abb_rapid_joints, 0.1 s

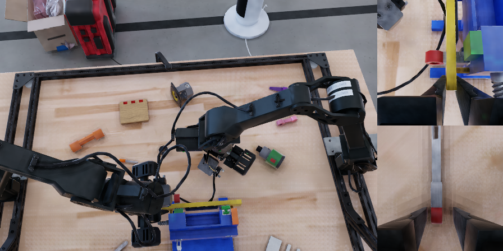R joints -6 119 77 -55 10 -56, 66 -125 14, 16 -14 -98, -64 -77 0, 33. L joints -17 101 71 -31 -8 -14, -99 42 119, 0 -51 -86, -100 1 -1, 10. Camera -271 -10 904, 44 -3 -90, -8 -100 -1
T_ROB_R: MoveAbsJ [-6.1,118.8,77.1,-55.3,9.6,-55.6], vmax, fine, tool0;
T_ROB_R: g_MoveTo 32.9;
T_ROB_L: MoveAbsJ [-16.7,101.1,71.2,-30.7,-8.0,-13.6], vmax, fine, tool0;
T_ROB_L: g_MoveTo 10.0;

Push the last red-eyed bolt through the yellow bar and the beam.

T_ROB_R: g_MoveTo 28.3;
T_ROB_L: g_MoveTo 0.0;
